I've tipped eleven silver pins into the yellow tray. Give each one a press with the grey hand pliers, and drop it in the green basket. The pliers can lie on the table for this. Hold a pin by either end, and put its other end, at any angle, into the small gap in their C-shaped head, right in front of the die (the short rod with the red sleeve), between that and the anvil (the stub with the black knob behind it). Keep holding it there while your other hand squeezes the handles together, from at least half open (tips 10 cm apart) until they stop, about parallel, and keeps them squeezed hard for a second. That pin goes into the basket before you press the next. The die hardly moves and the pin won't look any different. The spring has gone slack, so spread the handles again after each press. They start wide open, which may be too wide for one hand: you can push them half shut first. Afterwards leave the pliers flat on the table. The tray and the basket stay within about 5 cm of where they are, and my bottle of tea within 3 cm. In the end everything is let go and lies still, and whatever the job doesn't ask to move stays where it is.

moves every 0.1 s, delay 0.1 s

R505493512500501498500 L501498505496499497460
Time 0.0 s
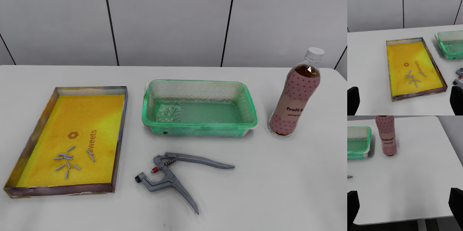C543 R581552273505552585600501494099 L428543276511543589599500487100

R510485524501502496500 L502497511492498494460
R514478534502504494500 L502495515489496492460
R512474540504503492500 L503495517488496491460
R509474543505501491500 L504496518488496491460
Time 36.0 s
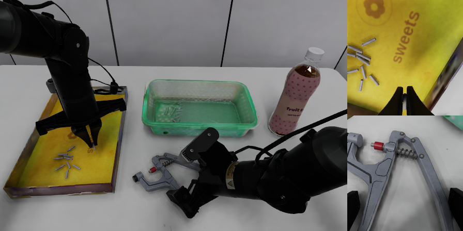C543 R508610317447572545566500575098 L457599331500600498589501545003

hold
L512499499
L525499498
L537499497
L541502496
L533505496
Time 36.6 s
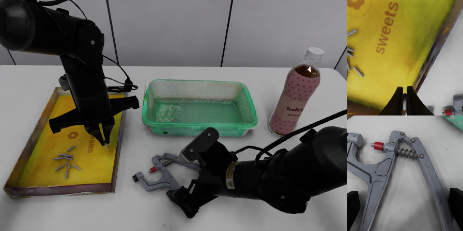C543 R508610317447572545566500575098 L468597331501600500590499544002

L532509494499499501499
L532512494
L531514494
L521519493
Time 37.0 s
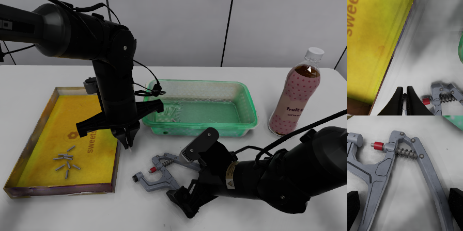C543 R508610317447572545566500575098 L480598329501600500590499543002

L511522493
L505523495
L503521496
L502518497
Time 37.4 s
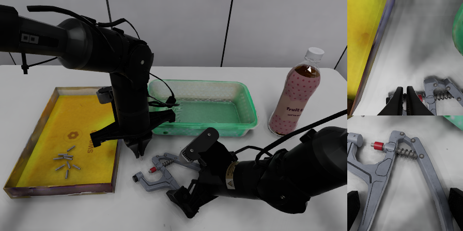C543 R508610317447572545566500575098 L482603327500600498590501544002

L502516497
L502515496
L502515496
L502516496
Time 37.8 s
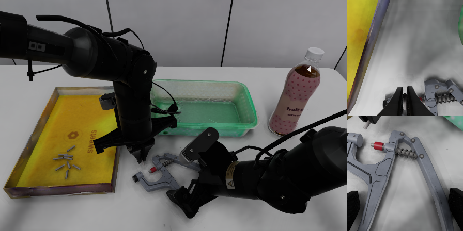C543 R508610317447572545566500575098 L483605326500600499590501544002

L502516496
L501513497
L500510498
L499508499
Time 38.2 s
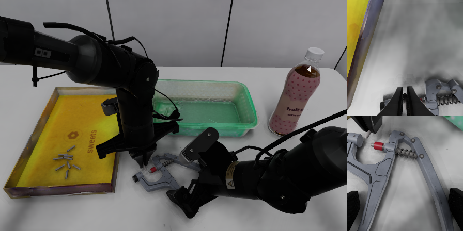C543 R508610317447572545566500575098 L484607325500600499590501544002

L499508499
L499507499
L499504500
hold
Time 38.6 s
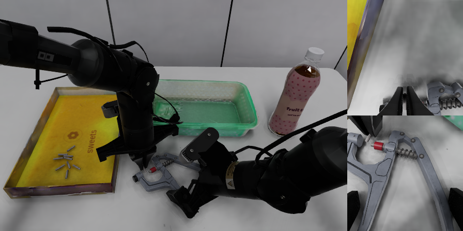C543 R508610317447572545566500575098 L484609324499600498590501544002

hold
hold
R499500499500501500500
R499500499500503500500
R498500497500505500489
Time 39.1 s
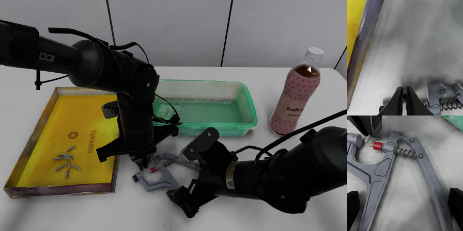C543 R508610318448572546567500574098 L484609324499600499590501544002

R497500495499506500489
R497500494500507500485
R497500493500507500490
R497500493500507499486
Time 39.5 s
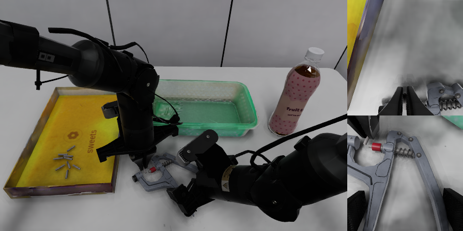C543 R507611316452572550572501569079 L484609324499600499590501544002

R497499494500507500490
R496499494500507500487
R496499495500508500491
R497499497500505500488
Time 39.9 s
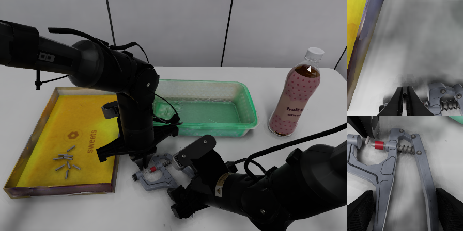C543 R506611314457572554578500563063 L484609324499600499590501544002

R498499499500503500492
R498498500500500500495
R497498500
R498498501
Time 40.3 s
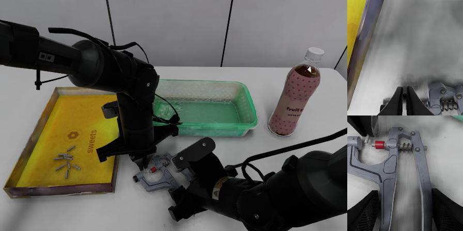C543 R506611314458572555579499561055 L484609324499600499590501544002

R498498501
R498498501500500501460
R498498500500500501460
R498499500500500501460
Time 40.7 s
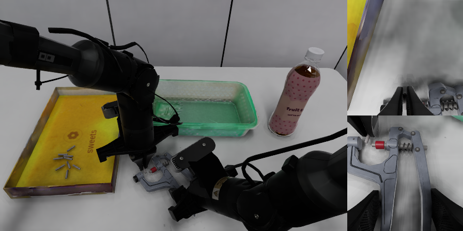C543 R506611314458572555579499561053 L484609324499600499590501544002

R498499501500500501460
R498499501500500501460
R498499501
R498499500
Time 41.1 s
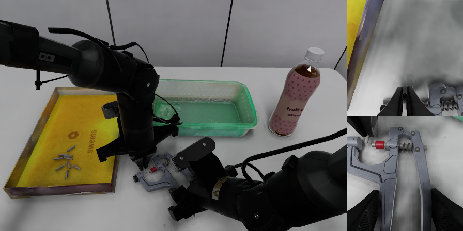C543 R506611314458572555580500561053 L484609324499600499590501544002

R498499500
hold
hold
hold
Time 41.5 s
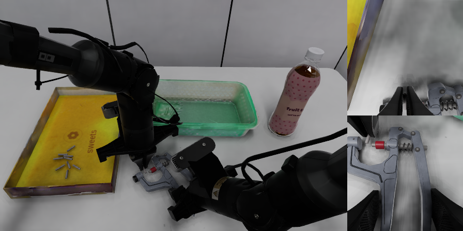C543 R506611314458572555579500561053 L484609324499600499590501544002

hold
hold
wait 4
R500499501500500500515
R500499501500500500515
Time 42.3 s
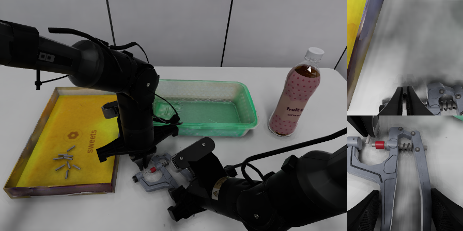C543 R506611314458572555579500561054 L484609324499600499590501544002

R500499501500500500513
R502501499
R502501498
R502501498
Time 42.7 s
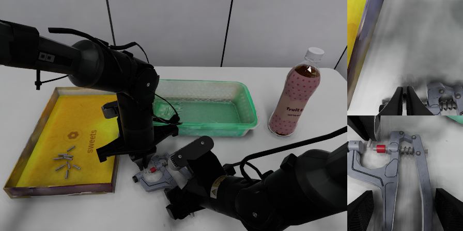C543 R505610314457572555579500561067 L484609324499600499590501544002

R502501498
R502501499
R502501499
R502501498
R502501498
R502502498
R502502499
R501502499
R501502499
R501502499
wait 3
R500494500 L502487503501503500499
R500487500 L503473506503505499499
R501485500 L505461512506508498499
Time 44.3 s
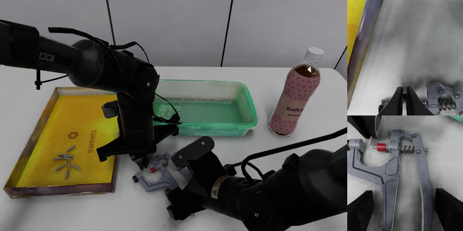C543 R505609313457572554579500562067 L484608325500600499590501543002

R501485500 L506453514508510497499
R501487500 L507453514509510496499
R502491499501503500500 L511464522508511496499
R503495498501505500500 L515474530508511497499
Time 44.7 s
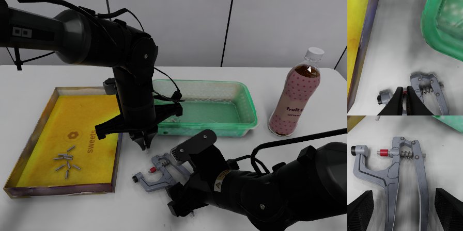C543 R506605314458572555579500561067 L487595331504600508594493533002

R504497497500506500500 L517481537508511497499
R502497499501505500500 L510490526505507499499
R501496501501503501460 L510496527505507499499
R500497501502502501460 L512498531506508499499
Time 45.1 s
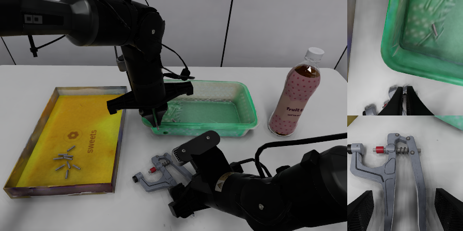C543 R507606312462574556583500556054 L492591341509598515596488524002

R499497501502502501460 L516498538507510498499
R499497502502502501472 L512498529505508498499
R500497502502503501485 L511503529506508498499
R500497502502503501500 L513508530506508497499
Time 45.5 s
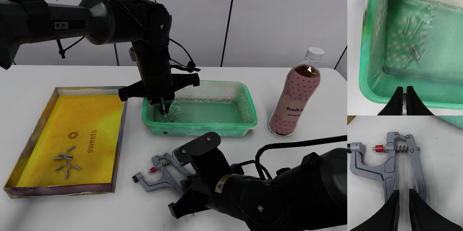C543 R507606312462574556583501555004 L496592352512597521598485514002

R500498502503503501500 L516512535508510497499
R501499501502503500500 L516521531507508496499
R501500501502503500500 L514528524505505497499
R501501500 L510523515502502497499
